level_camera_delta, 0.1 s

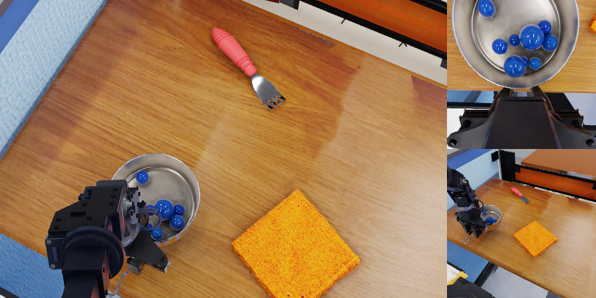R -103 721 202, 0 100 -1, 90 0 -43, 23. Camera 779, 0 91 42, 100 0 0

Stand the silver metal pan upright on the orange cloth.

R510500500500494500477
